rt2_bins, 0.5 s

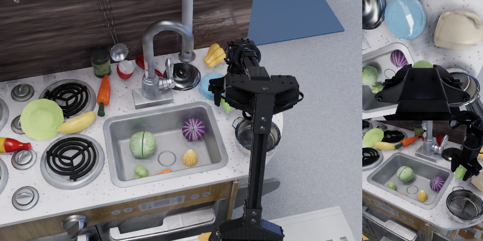R 361 -73 61, 1 9 -100, -33 -94 -9, 36. Camera -253 166 862, 58 -12 -80, -21 -98 0

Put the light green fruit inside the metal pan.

0 85 107 128 128 130 95 104
